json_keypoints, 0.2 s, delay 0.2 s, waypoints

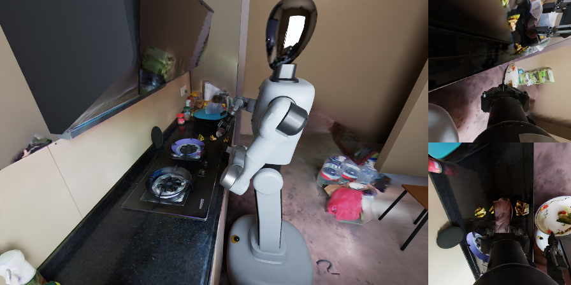R 316 -477 81, 47 18 -87, -88 16 -44, 46. L 141 -385 -50, -2 -82 -58, -33 -54 77, 4. Camera 147 849 728, 14 -87 -48, -99 -16 0
{"right": {"points": [259.7, -499.0, 184.6, 344.7, -482.9, 95.1, 286.4, -472.0, 66.1]}, "left": {"points": [143.6, -287.6, 19.3, 137.6, -391.9, -40.9, 145.3, -379.1, -59.2]}}

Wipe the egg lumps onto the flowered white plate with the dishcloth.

{"right": {"points": [260.0, -499.0, 169.6, 324.5, -479.2, 69.8, 305.9, -476.0, 60.6]}, "left": {"points": [144.2, -292.7, 19.2, 138.8, -395.5, -43.3, 145.1, -384.5, -58.7]}}
